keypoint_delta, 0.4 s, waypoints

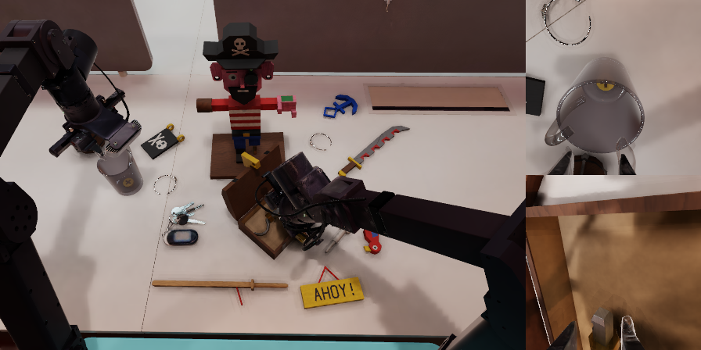R 28 652 331, -30 87 39, 59 49 -64, 26. L -319 542 422, 0 100 0, -51 0 -86, 28. Camera 690, -1 84 54, 100 1 0

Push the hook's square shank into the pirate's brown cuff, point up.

R497509503503502497498497503 L500500500502500504498500496
